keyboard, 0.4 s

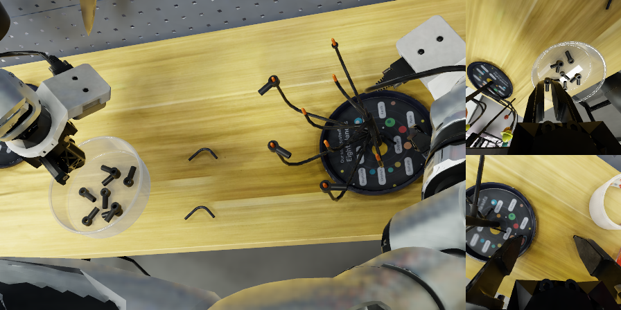R 4 681 351, -17 87 46, 89 -7 45, 82. L -421 638 347, -9 99 10, 63 13 -76, 10. Camera 697, -30 85 43, 94 33 0

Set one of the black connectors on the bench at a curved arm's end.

R> f1 w1 L> d24 r12 w2 k1 e16 l1 x7
